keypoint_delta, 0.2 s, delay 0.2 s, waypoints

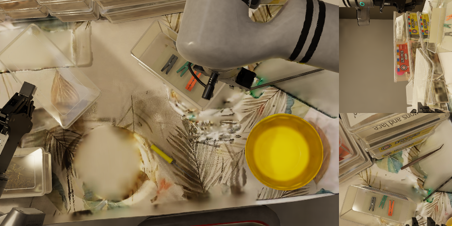R 13 747 169, 4 100 2, 92 -3 -38, 23. L -289 719 153, 38 3 93, 0 100 -3, 2. Camera 856, -10 98 15, 100 10 0

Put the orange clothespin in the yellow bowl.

R466516512506500502496500501 L477497499503496500503505499
